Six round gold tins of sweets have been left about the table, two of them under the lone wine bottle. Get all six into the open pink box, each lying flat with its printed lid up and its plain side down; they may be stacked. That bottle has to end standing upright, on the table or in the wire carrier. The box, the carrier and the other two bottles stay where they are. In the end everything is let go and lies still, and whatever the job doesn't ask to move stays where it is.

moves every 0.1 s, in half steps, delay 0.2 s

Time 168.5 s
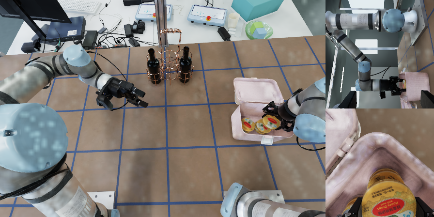C565 R618678308500600500557500418072 L481634318589500454500600500088

R500522498
R500520498
R500518498
R500514498
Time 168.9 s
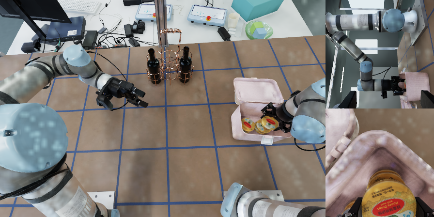C565 R618681308500600500557500418072 L481634318589500454500600500088

R500512498
R500510498
R500510498
R500510500
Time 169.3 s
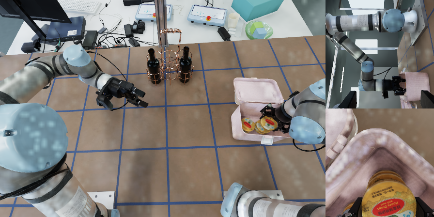C565 R618682308500600500557500418072 L481634318589500454500600500088

R500510500
R500510500
R498510498
R498510498
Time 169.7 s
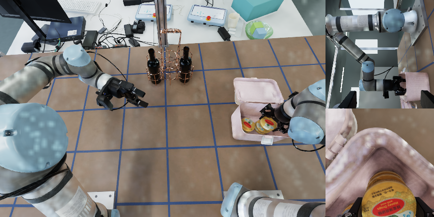C565 R619683308500600500557500418072 L481634318589500454500600500088

R498510498
R500508498
R500508498
R500508498
